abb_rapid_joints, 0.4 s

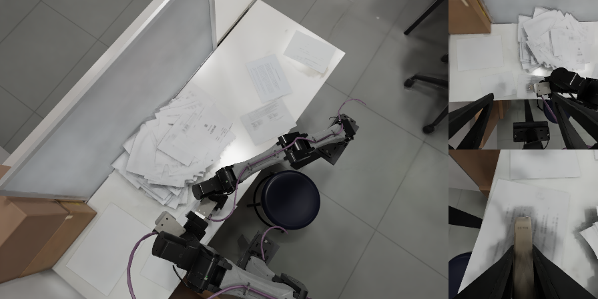R joints 60 155 132 -39 -21 -32, 258 254 27, -9 57 -82, 99 14 -1, 22. L joints 12 74 90 -78 7 12, 278 348 321, 49 -3 -87, -3 -100 1, 90. Camera 204 217 1166, 13 -17 -98, -80 -60 0
T_ROB_R: MoveAbsJ [59.8,154.7,132.2,-39.2,-21.0,-32.3], vmax, fine, tool0;
T_ROB_R: g_MoveTo 22.3;
T_ROB_L: MoveAbsJ [11.6,73.7,90.1,-78.0,7.1,11.7], vmax, fine, tool0;
T_ROB_L: g_MoveTo 89.6;

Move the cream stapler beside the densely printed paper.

T_ROB_R: MoveAbsJ [58.5,138.1,108.1,-29.1,-16.9,-25.2], vmax, fine, tool0;
T_ROB_R: g_MoveTo 11.0;
